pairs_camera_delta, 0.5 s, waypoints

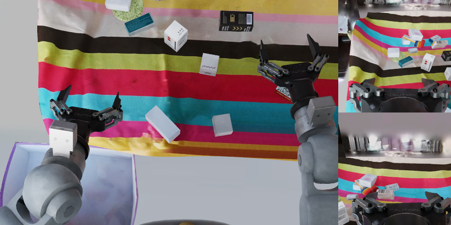R 248 -163 1121, -15 -86 50, 99 -13 6, 101. L -156 -49 1095, 13 -64 76, 99 15 -5, 101. Camera 1222, 0 -25 -97

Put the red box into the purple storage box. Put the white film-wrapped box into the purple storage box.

R: position x=+16 y=+21 z=+11 rotation rx=-5.4 ry=-0.9 rz=-6.7 grip=-33 | L: position x=+44 y=+11 z=+2 rotation rx=-1.9 ry=+1.7 rz=+9.1 grip=-25
